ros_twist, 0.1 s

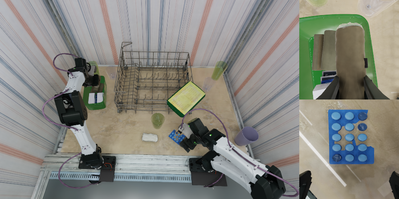R 133 -191 54, 25 30 -92, 76 -65 0, 90. L 476 380 134, 46 -9 -88, 4 -99 12, 26. Camera -165 10 952, 54 1 -84, 2 -100 0

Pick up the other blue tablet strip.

right_twist: {linear: {x: 0.000, y: 0.000, z: 0.000}, angular: {x: 0.00, y: 0.00, z: 0.00}}
right_gripper: {position: 0.091}
left_twist: {linear: {x: 0.000, y: 0.000, z: 0.000}, angular: {x: 0.00, y: 0.00, z: 0.00}}
left_gripper: {position: 0.021}
